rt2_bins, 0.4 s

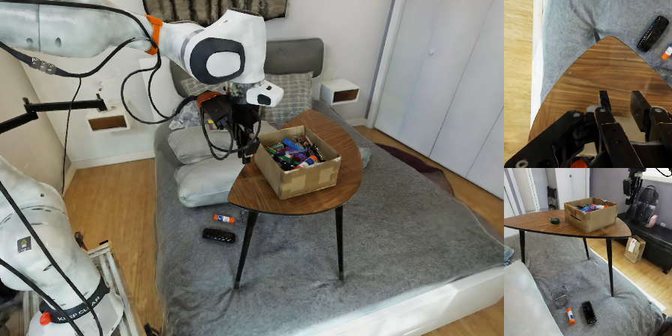R 474 -22 151, -2 4 -100, 19 98 4, 21. Camera 138 -533 552, 47 66 -58, 81 -58 -1

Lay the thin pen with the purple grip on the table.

0 200 138 123 121 117 105 187
